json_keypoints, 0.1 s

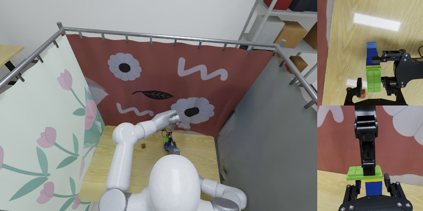R 480 -5 130, 95 32 1, 32 -95 0, 47. L 493 6 173, 0 0 -100, -95 -31 0, 45. Camera -62 60 1230, 63 4 -77, 10 -99 3
{"right": {"points": [366.5, -42.4, 128.0, 469.8, 27.2, 129.6, 490.9, -36.2, 129.8]}, "left": {"points": [493.0, 6.1, 293.0, 462.4, -4.6, 173.0, 524.6, 15.7, 173.1]}}

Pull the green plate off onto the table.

{"right": {"points": [366.7, -44.5, 129.0, 470.1, 24.8, 130.7, 491.0, -37.9, 130.9]}, "left": {"points": [492.0, 5.0, 279.5, 460.6, -5.8, 159.5, 523.7, 14.7, 159.5]}}
